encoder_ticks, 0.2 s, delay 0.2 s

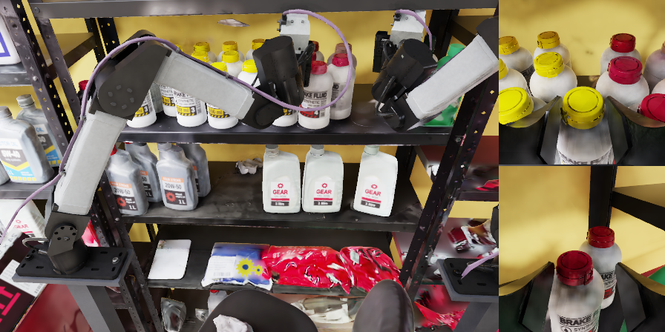R joints 33 103 49 83 55 -25, 439 -294 157, 87 -42 27, -44 -90 1, 67. L joints -61 124 88 52 -61 17, 399 -9 149, 99 2 13, 3 -100 -5, 49. Camera -411 2 450, 80 9 -59, 8 -100 -4
2420,3225,2602,2994,2676,1767,67,1351,3458,3048,2643,1349,2246,49

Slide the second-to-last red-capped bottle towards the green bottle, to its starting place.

2484,3153,2510,3018,2709,1755,68,1332,3430,3030,2642,1324,2242,70
